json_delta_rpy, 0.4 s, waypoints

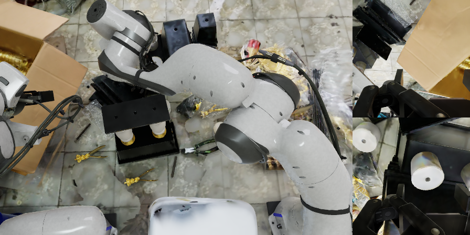R 569 100 184, 13 -34 -93, 95 30 2, 77. L 344 411 396, 48 -1 -88, 0 100 -2, 88. Camera -31 41 1134, 36 -1 -93, -7 -100 -2

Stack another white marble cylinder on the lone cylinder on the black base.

{"right": {"position": {"x": -133.7, "y": -114.9, "z": 103.5}, "rotation": {"roll": 0.0, "pitch": 1.9, "yaw": -0.1}, "grip": 0.87}, "left": {"position": {"x": 0.0, "y": -0.1, "z": 0.0}}}
